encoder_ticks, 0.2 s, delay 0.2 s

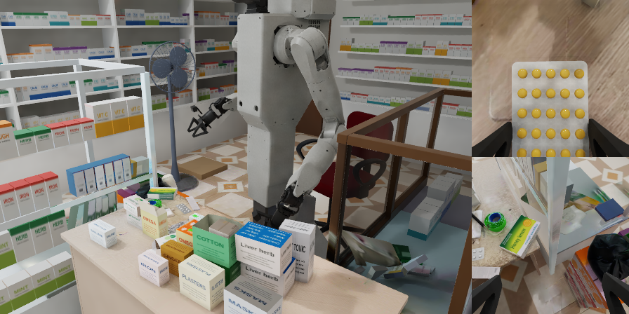R joints 55 -1 -11 140 -14 -32 -7, 266 -316 287, 78 -16 -61, -21 -98 0, 89. L joints -27 4 21 -96 -38 23 55, 302 368 15, 37 -22 -90, -51 -86 -1, 64. Torso joints -145. Base. Head 0 66. Camera 1077 1319 813, -52 -78 -34, -83 55 0
2678,2033,1922,3637,1889,1680,1970,89,1736,2088,2291,952,1612,2307,2672,64,-145,0,0,2048,2048,2801

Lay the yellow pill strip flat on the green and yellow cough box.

2678,2033,1922,3637,1889,1680,1970,89,1685,2083,2319,842,1636,2322,2715,58,-145,0,0,2048,2048,2801
